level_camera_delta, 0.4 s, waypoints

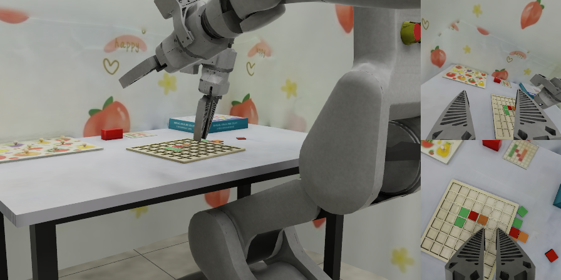R -23 197 1187, -21 97 8, 36 0 93, 28. L -123 24 926, -54 34 77, 69 -34 64, 119. Camera 230, 0 18 98, 100 -1 0

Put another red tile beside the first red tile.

R597501608500446500501
